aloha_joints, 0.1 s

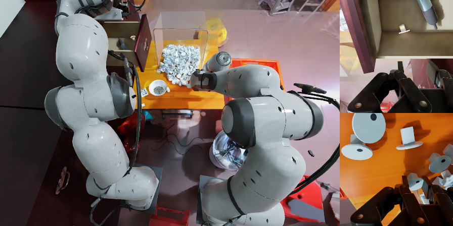R joints 0 29 11 -116 3 170 3, 690 -63 22, 40 17 -90, -7 98 16, 30. L joints 7 25 12 -72 -13 124 16, 774 409 345, 47 4 -88, -7 100 0, 47. Camera 67 0 845, 36 12 -92, 16 -98 -7
[0.122, 0.438, 0.207, -1.255, -0.225, 2.156, 0.281, 0.53, 0.005, 0.505, 0.200, -2.027, 0.047, 2.963, 0.058, 0.34]

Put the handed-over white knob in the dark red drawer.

[0.120, 0.376, 0.196, -1.348, -0.251, 2.189, 0.316, 0.52, 0.005, 0.492, 0.201, -2.029, 0.046, 2.950, 0.061, 0.00]
